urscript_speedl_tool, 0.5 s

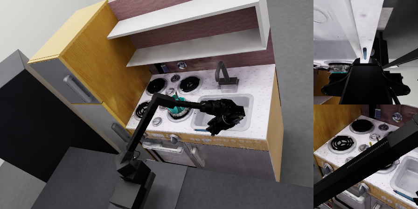R -116 714 553, -73 61 31, -39 -1 -92, 22. Camera 749, -31 64 70, 90 44 0

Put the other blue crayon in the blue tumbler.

speedl(in_tool([0.021, 0.002, 0.016, 0.00, -0.02, 0.03]), a=5)
rq_move(255)
